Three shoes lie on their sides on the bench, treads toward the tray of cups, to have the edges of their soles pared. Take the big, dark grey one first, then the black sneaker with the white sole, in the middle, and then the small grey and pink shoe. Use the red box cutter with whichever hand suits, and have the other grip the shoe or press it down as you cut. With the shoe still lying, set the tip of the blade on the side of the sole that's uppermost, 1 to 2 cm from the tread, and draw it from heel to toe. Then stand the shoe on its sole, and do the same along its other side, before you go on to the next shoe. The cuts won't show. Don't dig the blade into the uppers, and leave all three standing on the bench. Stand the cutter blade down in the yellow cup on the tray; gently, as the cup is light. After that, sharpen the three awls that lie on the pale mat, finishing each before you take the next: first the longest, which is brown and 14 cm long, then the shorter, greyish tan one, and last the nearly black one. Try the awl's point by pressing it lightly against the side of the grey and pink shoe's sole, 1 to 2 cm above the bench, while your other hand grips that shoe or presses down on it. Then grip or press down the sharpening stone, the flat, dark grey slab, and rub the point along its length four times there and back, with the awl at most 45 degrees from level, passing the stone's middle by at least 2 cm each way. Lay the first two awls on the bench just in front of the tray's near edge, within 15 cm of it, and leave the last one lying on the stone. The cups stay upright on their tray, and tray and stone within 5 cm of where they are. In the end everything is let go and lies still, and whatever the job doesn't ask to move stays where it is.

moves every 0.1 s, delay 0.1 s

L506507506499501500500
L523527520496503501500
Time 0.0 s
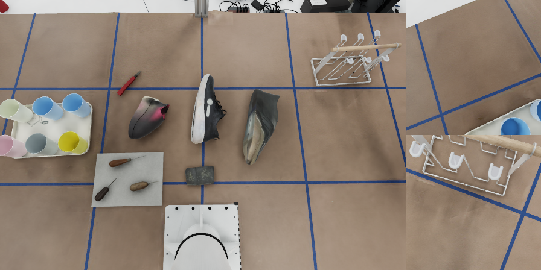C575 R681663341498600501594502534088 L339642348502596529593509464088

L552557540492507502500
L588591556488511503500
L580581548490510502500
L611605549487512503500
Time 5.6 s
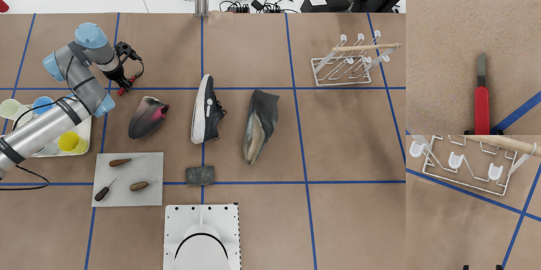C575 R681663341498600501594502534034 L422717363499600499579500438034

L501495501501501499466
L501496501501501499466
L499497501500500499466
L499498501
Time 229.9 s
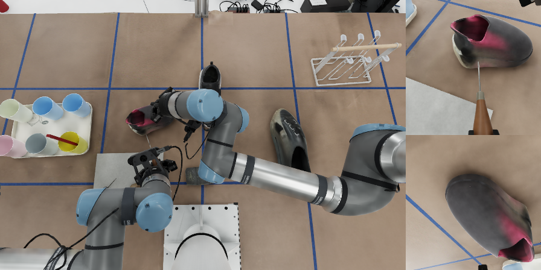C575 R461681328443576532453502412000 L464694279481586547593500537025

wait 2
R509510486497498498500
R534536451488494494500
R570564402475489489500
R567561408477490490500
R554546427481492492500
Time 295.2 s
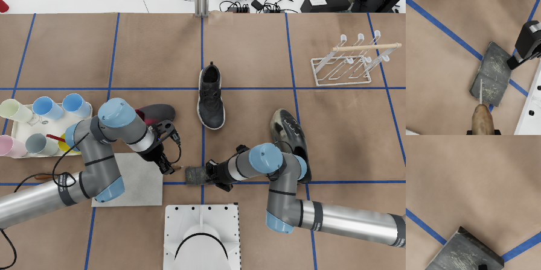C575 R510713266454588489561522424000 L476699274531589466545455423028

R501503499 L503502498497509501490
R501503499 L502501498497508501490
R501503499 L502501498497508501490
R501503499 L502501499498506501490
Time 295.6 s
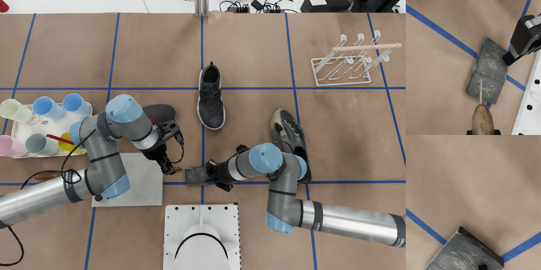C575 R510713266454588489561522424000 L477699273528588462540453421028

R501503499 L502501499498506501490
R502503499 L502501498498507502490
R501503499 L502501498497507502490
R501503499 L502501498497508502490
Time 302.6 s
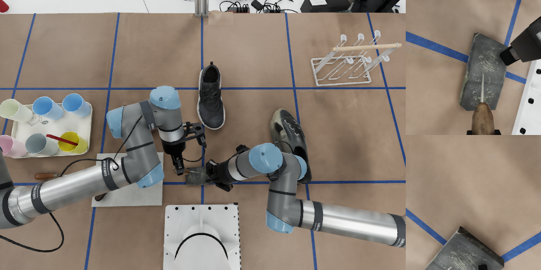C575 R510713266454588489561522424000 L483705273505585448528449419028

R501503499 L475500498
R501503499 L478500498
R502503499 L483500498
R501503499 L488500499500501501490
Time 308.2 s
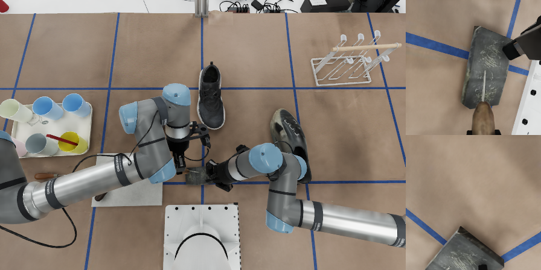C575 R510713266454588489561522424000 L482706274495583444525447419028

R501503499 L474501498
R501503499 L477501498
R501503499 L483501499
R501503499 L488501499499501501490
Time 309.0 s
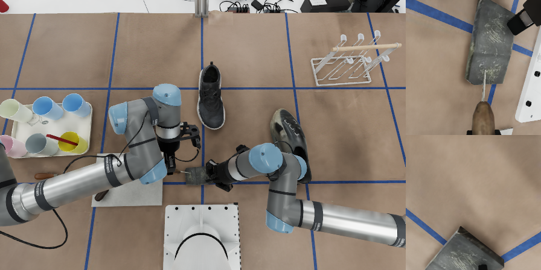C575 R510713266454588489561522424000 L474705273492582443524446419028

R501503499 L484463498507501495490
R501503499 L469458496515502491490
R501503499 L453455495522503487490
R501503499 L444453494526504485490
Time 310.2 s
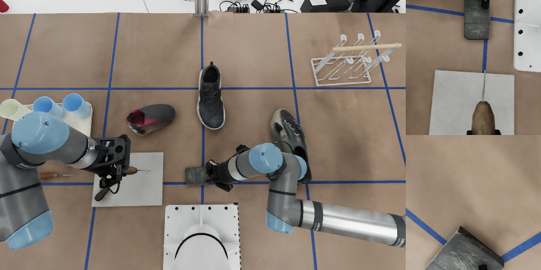C575 R510713266454588489561522424000 L439673270520598495506493400028

R501503499 L483480497508501494490
R501503499 L492489498504500497490
R501503499 L497494499
R501503499 L499497499
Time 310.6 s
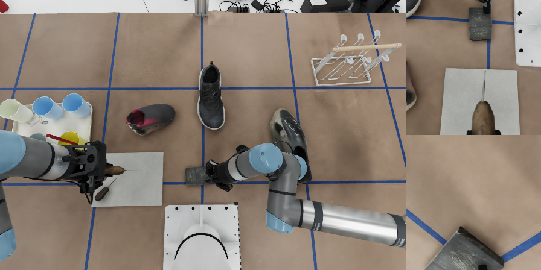C575 R510713266454588489561522424000 L435669269524597501505500400028

R502503499
R501503499
R501503499
R501503499
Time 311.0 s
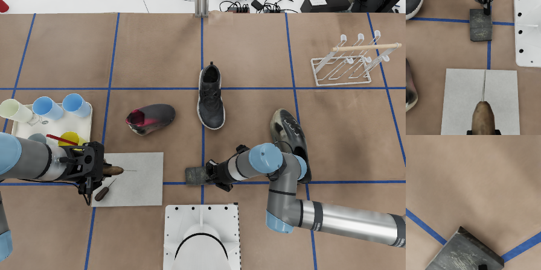C575 R510713266454588489561522424000 L435668269525597502505501400028

R501503499
R501503499 L499504500
R501503499 L495512501
R501503499 L487524501
R502503499 L477538501500499500490
R501503499 L464552500
R501503499 L450563498500498499490
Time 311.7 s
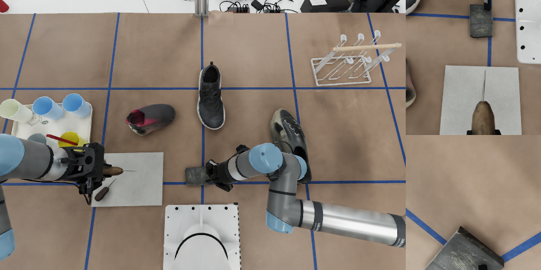C575 R510713266454588489561522424000 L432673269525597502505500400028

R501503499 L436570495
R501503499 L421573491501498499490
R501503499 L407572487501498499490
R502503499 L396566483501498499490
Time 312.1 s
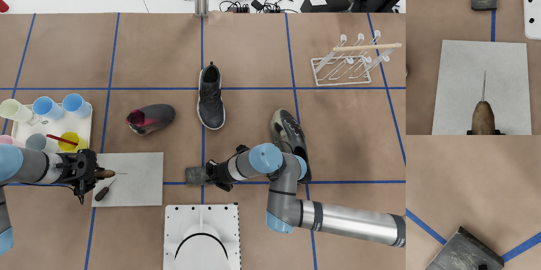C575 R510713266454588489561522424000 L419689268525597502507500400028

R501503499 L389557480500497499490
R501503499 L386546478
R501503499 L390535477
R501503499 L398524478500498499490
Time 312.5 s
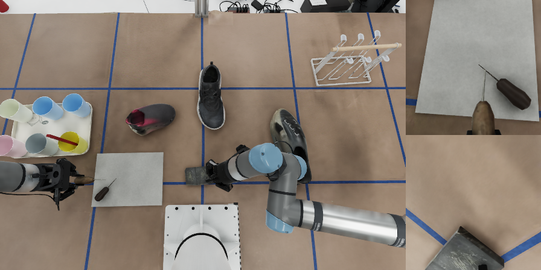C575 R510713266454588489561522424000 L394704264526596503509501400028

R501503499 L413515481
R502503499 L434509485
R502503499 L456504490
R502503499 L474502494
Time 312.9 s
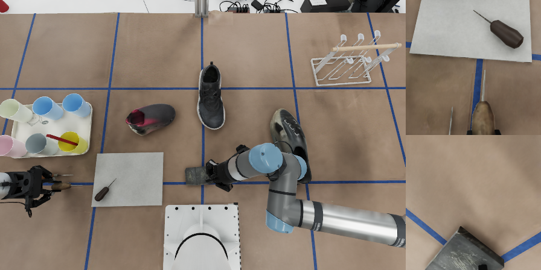C575 R510713266454588489561522424000 L373709259527596503510501401028

R501503499 L486501497
R501503499 L492500499
R501503499 L496500499
R501503499 L497500500
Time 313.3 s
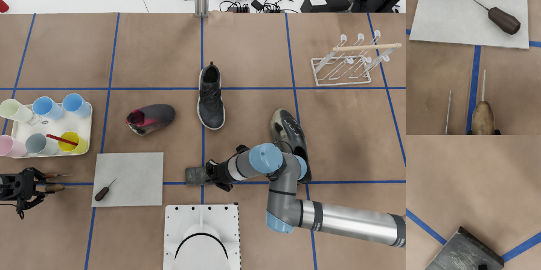C575 R510713266454588489561522424000 L369709258527596503510501401028

R501503499
R501503499
R502503499
R501503499
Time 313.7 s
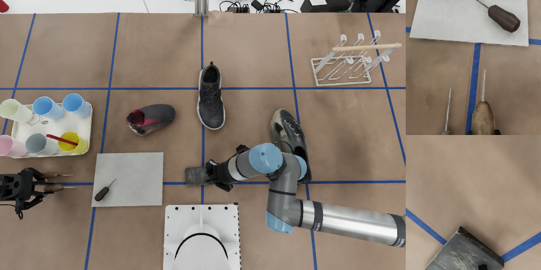C575 R510713266454588489561522424000 L368709258527596503510501401028

R502503499
R501503499 L501506500
R501503499 L501512500
R501503499 L501515500
R501503499 L502515500
R502503499 L502514500
R501503499 L502510500500500499514
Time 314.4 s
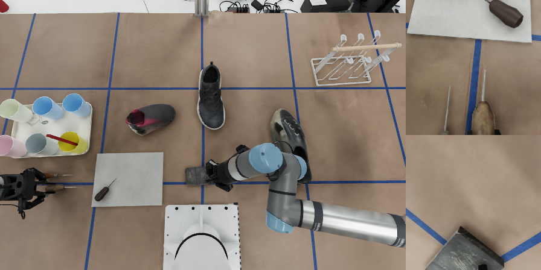C575 R510713266454588489561522424000 L367712258527596503510501401028

R501503499 L502506500500500499511
R501503499 L502504500500500499511
R501503499 L502502500500500500511
R501503499 L502501500500500500505
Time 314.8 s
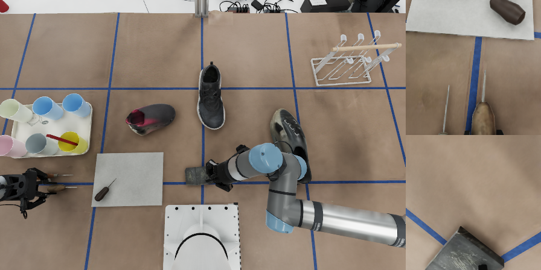C575 R510713266454588489561522424000 L367714258527596503510501401039

R502503499 L502501500
R501503499 L502500500
R501503499 L502500500
R501503499
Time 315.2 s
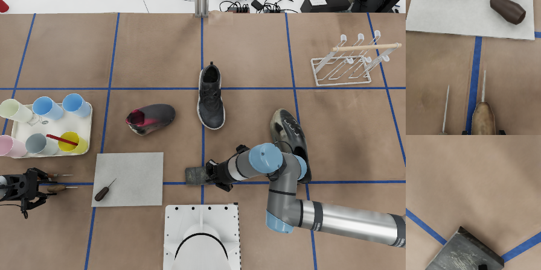C575 R510713266454588489561522424000 L368714258527596503510501401039

R501503499
R502503499
R502503499
R501503499 L500485500
R501503499 L500470500
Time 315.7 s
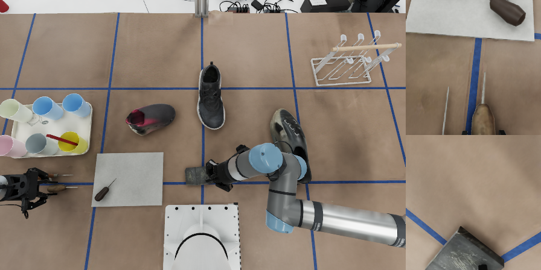C575 R510713266454588489561522424000 L368714258527596503510501401039

R501503499 L506465499502493498507
R501503499 L513465498505486497507
R501503499 L520469498507480495507
R501503499 L525472497508476494507
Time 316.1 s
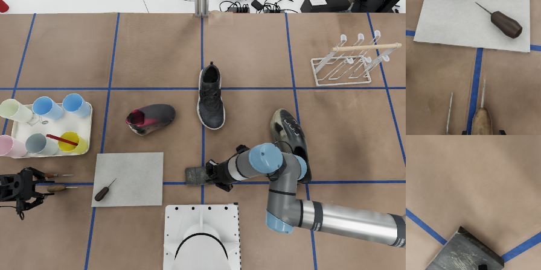C575 R510713266454588489561522424000 L371706258528596508517503402045

R502503499 L528473497509474493500
R502503499 L529474497509473493500
R502503499 L530474497509472493500
R501503499 L530474497509472492500
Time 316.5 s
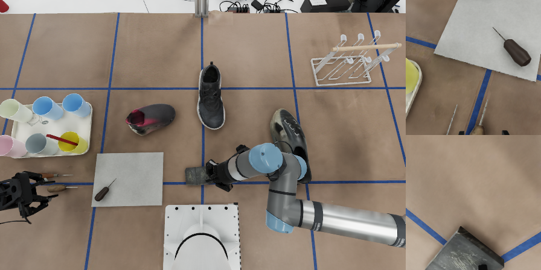C575 R510713266454588489561522424000 L377701257530593519536508407046

R501503499 L522480498507479494500
R501503499 L515486499505486496500
R501503499 L508492500503492498500
R502503499 L503496500502496499500
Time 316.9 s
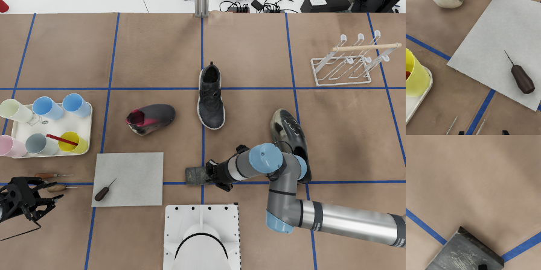C575 R510713266454588489561522424000 L383696257530590531553511416046

R501503499
R501503499
R501503499
R502503499
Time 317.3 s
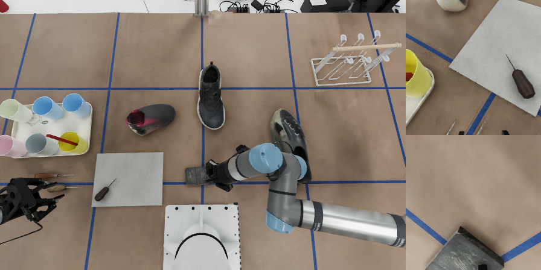C575 R510713266454588489561522424000 L384695257530590533555512418046

R502503499
R502503499
R501503499
R501503499
R501496499
R501489499
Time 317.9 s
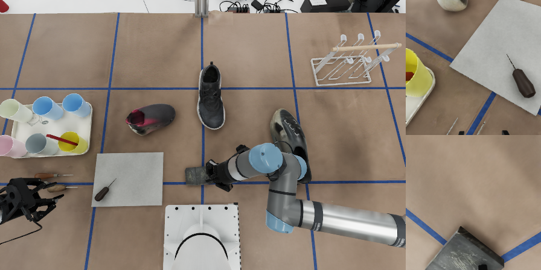C575 R510713266454588489561522424000 L383695257530590533555512417046

R497472511
R493455522
R493460522
R493469518
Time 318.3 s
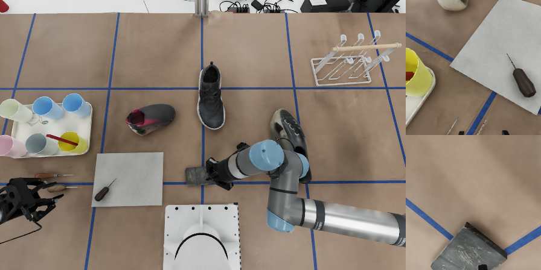C575 R510708268455588489561522424000 L383695257530590533555512417046

R496481511
R497490505
R498495502
R499497501
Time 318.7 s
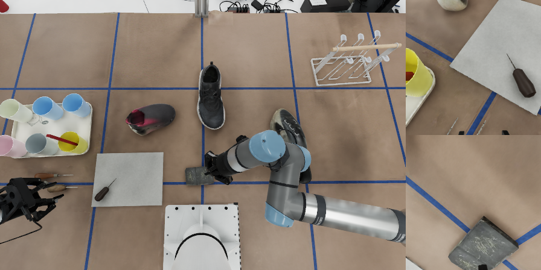C575 R509702271455588489561522424000 L383695257530590533555512417046

hold
hold
hold
hold
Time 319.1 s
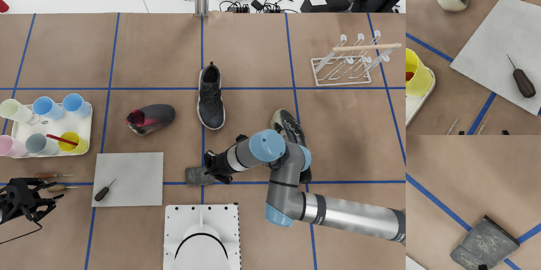C575 R509702271455588489561522424000 L383695257530590533555512417046

hold
R494502505500503500500
R476505521498509499500
R451507545496518499500
R424505572493528499500
R399498597491536499500
R416495582493530499500
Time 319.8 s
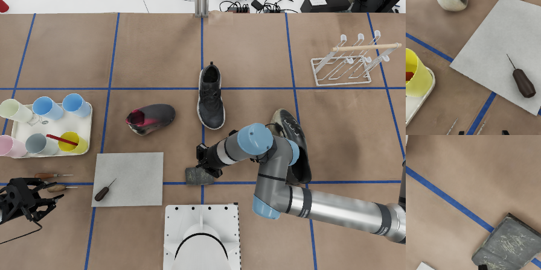C575 R495703283454588493548518414000 L383695257530590533555512417046

R406483594492534500500
R403471600491536501500
R423474580493529501500
R422464583493530501500
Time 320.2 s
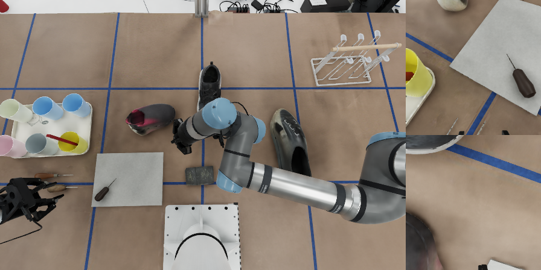C575 R475700302453588499525513404000 L383695257530590533555512417046

R430461576493527502500
R442464564494523501500
R459473546496516501500
R475483528497510501500
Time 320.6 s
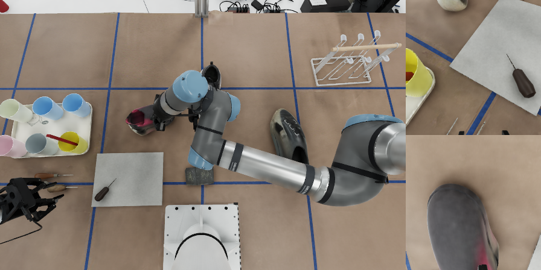C575 R458691320452588505503507400000 L383695257530590533555512417046

R487491515499505500500
R494496508
R497498504
R499500502
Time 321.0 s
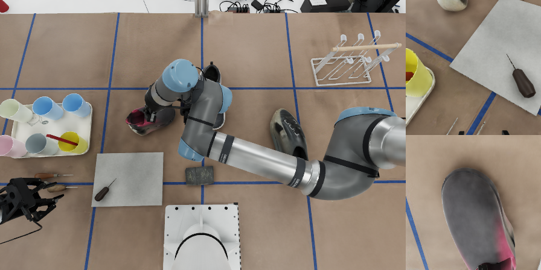C575 R454688325452588507497506400000 L383695257530590533555512417046

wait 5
R501502500
R501505500
R501506500
R501508500
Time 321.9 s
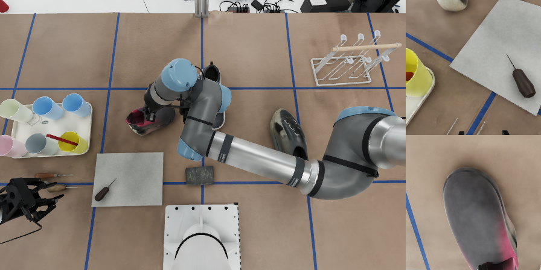C575 R453688326453588507496506400000 L383695257530590533555512417046

R501508499
R500508499
R500508498
R500508498
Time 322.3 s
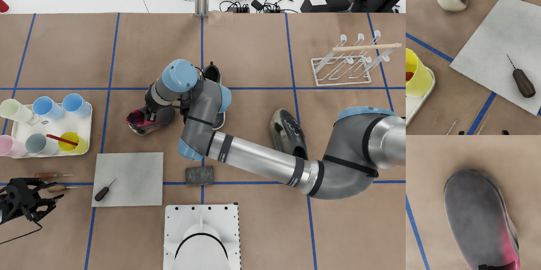C575 R454690326453588507496506400000 L383695257530590533555512417046

R500507497
R500506498
R500505498
R500505498
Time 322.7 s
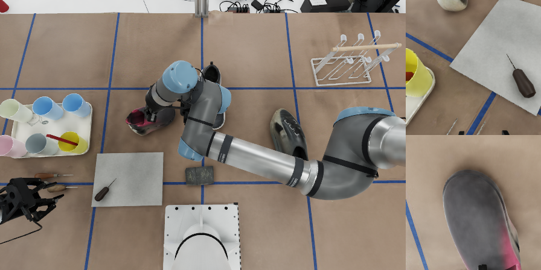C575 R454691327453588507496506400000 L383695257530590533555512417046

R500506497
R500506497
R500505497
R500505497
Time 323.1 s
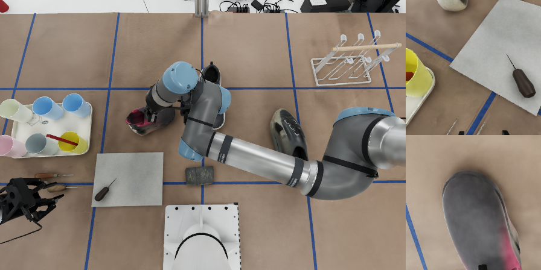C575 R454692326453588507496506400000 L383695257530590533555512417046

R501505497
R501506498
R501506498
R502506498
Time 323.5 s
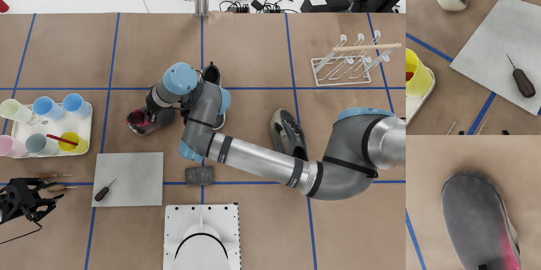C575 R454693326452588507496506400000 L383695257530590533555512417046

R502505498
R501504498
R501503499
R501503499
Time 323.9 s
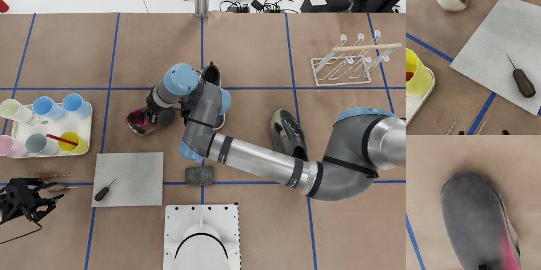C575 R454693326452588507496506400000 L383695257530590533555512418046

R501503499
R501503498
R501503498
R501503498
R501503498 L508504500500497498500
R501503498 L528514500502491494500
R501503498 L555525497504482487500
R501503498 L580533492506475481500
R501503498 L592532486506472478500
R501503498 L584525485505475480500
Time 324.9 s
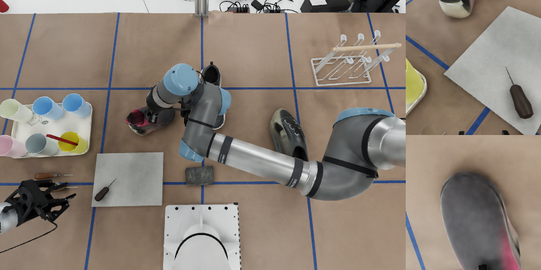C575 R454693326452588507496506400000 L396701256534585541568508427046

R501503498 L561516487504482485500
R501503498 L539509490502489491500
R501503498 L521505494501494495500
R501503498 L511503496500497497500
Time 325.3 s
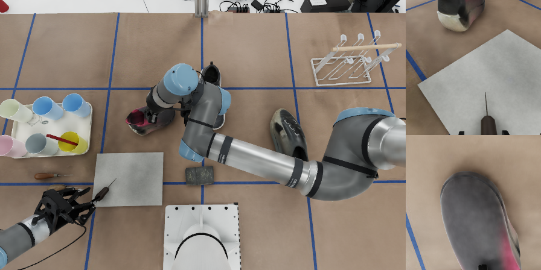C575 R454693326452588507496506400000 L410705254537579548578502438046

R501503498 L506502498
R501503498 L503501498
R501503498 L502501499
R502503498
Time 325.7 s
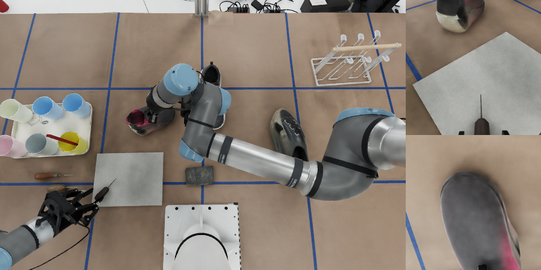C575 R454693326452588507496506400000 L412705253537579549580500439046

R501503498
R501503498
R501503498
R501503498
R501503498 L499503500
R501503498 L499506501
R501503498 L499508501
R502503498 L500510501
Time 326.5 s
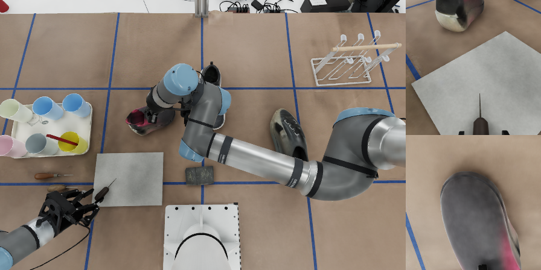C575 R454693326452588507496506400000 L412706253538579549579500439046

R501503498 L500510500
R501503498 L500510500
R501503498 L500508500
R501503498 L501507500
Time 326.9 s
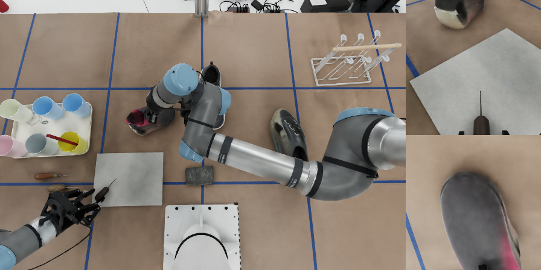C575 R454693326452588507496506400000 L412708253537579549579500439046

R502503498 L501507500
R501503498 L501506500
R501503498 L500506500
R501503498 L500506500
